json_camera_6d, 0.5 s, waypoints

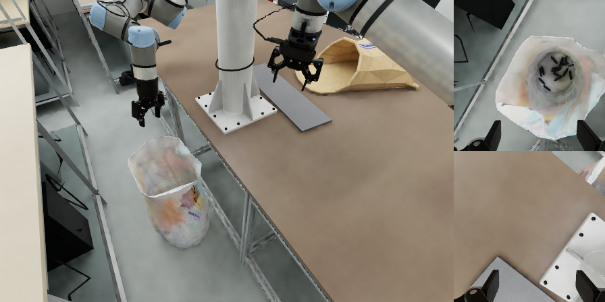R 192 -204 716, -7 63 77, -91 -36 21, 88. L -295 -113 882, -12 80 58, 42 -49 76, 87. Camera 634, -2 -66 -75
{"right": {"position": [0.192, -0.204, 0.716], "rotation": [-0.407, 0.689, -0.600, -0.911, -0.358, 0.207], "gripper": 0.088}, "left": {"position": [-0.295, -0.113, 0.882], "rotation": [-0.901, -0.335, 0.275, 0.417, -0.492, 0.764], "gripper": 0.087}}

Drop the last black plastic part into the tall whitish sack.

{"right": {"position": [0.192, -0.204, 0.716], "rotation": [-0.406, 0.689, -0.600, -0.911, -0.357, 0.206], "gripper": 0.088}, "left": {"position": [-0.161, -0.251, 0.954], "rotation": [-0.801, -0.472, 0.369, 0.578, -0.449, 0.681], "gripper": 0.087}}
